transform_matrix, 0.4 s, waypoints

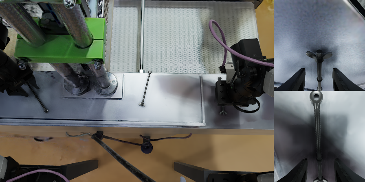R 252 -270 18, -1 0 -100, 0 -100 0, 34. L 267 338 14, -27 -22 -94, 64 -77 0, 34. Camera 89 -4 696, 26 1 -97, 3 -100 0
right matrix: 1.000 -0.004 -0.010 0.252 -0.004 -1.000 0.000 -0.270 -0.010 0.001 -1.000 0.018; gripper: 0.034
left matrix: 0.722 0.636 -0.273 0.267 0.596 -0.772 -0.223 0.338 -0.352 -0.001 -0.936 0.014; gripper: 0.034

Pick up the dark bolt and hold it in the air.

right matrix: 0.998 -0.028 0.048 0.254 -0.027 -1.000 -0.007 -0.253 0.048 0.006 -0.999 0.052
left gripper: 0.000
